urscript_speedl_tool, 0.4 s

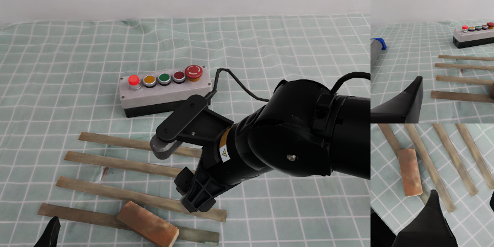R 9 390 204, -36 89 26, 65 4 76, 64. L -236 382 131, 5 34 94, 100 5 -7, 100. Camera 517, -3 80 60, 100 3 0

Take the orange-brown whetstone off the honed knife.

speedl(in_tool([0.009, -0.094, 0.062, 0.06, -0.15, -0.23]), a=5) # right
rq_move(92) # right
speedl(in_tool([0.000, 0.000, 0.000, 0.00, 0.00, 0.00]), a=5) # left
rq_move(0) # left
